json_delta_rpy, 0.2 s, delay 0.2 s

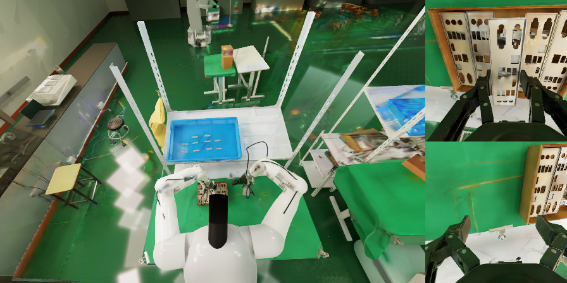R 428 -203 128, 12 21 -97, 5 97 22, 95. L 434 7 95, 14 -15 -98, 4 99 -15, 46. Camera -98 9 1373, 62 -3 -78, -9 -99 -3

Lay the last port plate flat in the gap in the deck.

{"left": {"position": {"x": -0.3, "y": 0.5, "z": -9.4}, "rotation": {"roll": -0.1, "pitch": 0.1, "yaw": 0.0}, "grip": 0.01}}
